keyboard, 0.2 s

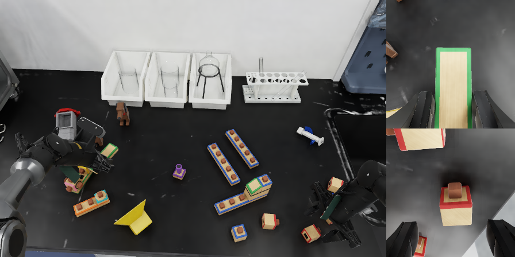R 320 704 274, -27 96 -7, 35 3 -94, 55. L -264 671 459, 25 83 49, 86 5 -52, 31. Camera 766, 0 76 65, 100 0 0

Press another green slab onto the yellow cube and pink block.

L> a21 r4 s1 k1 q3 x31
